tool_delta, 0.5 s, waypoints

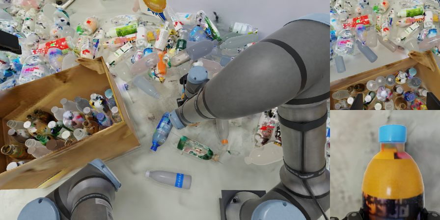R 124 929 401, 0 100 -1, 98 0 18, 64. L -383 352 290, -6 90 43, 99 1 11, 87. Camera 961, 0 93 38, 100 0 0

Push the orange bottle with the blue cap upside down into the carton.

R500452372505484552460 L502542531533462437500
